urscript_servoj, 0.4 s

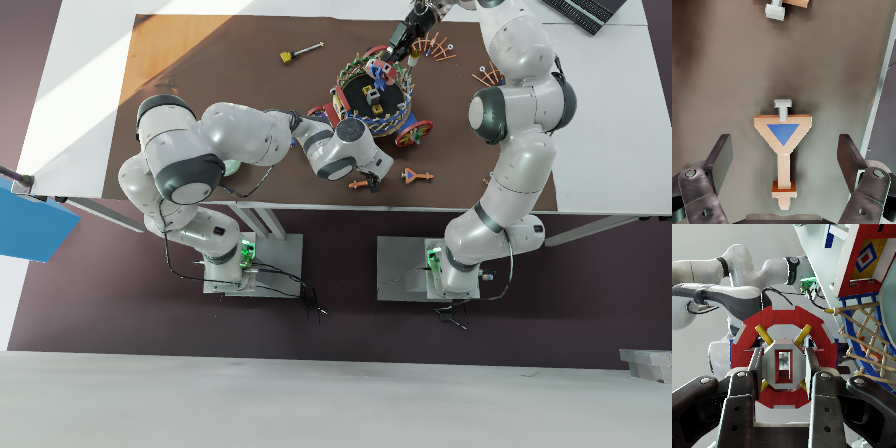R joints 4 29 3 -78 54 62 -29, 488 -113 300, -70 63 -33, 20 -28 -94, 35. L joints -19 6 -50 -138 -1 158 16, 233 -103 52, 4 -27 -96, -98 -19 1, 80. Camera -219 11 1142, 25 1 -97, 3 -100 0
servoj([0.0753, 0.5011, 0.0483, -1.3592, 0.9404, 1.0841, -0.5102]) # right
rq_move(155) # right
servoj([-0.3284, 0.1078, -0.8691, -2.4125, -0.0133, 2.7566, 0.2788]) # left
rq_move(23) # left

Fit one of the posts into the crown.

rq_move(255) # right
servoj([-0.3713, 0.1766, -0.8136, -2.4045, 0.1327, 2.7979, 0.1699]) # left
